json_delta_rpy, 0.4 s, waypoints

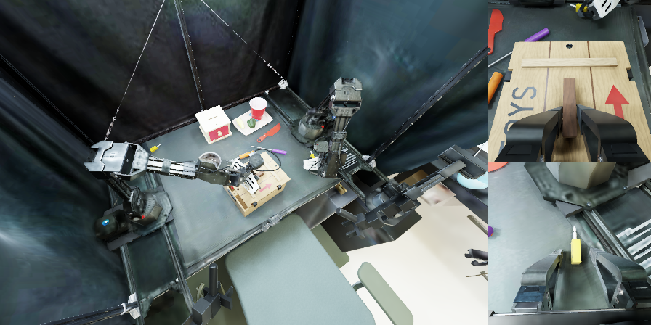R -154 -367 17, 67 -43 -61, -48 -87 8, 40. L -139 -13 120, 6 -69 -72, -100 -7 -2, 14. Camera -434 216 837, 45 -26 -85, -50 -87 0

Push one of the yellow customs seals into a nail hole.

{"right": {"rotation": {"roll": 0.0, "pitch": 0.1, "yaw": 0.0}, "grip": 0.56}, "left": {"position": {"x": -0.4, "y": -3.6, "z": 7.4}, "rotation": {"roll": -1.2, "pitch": 0.6, "yaw": -0.3}, "grip": 0.00}}
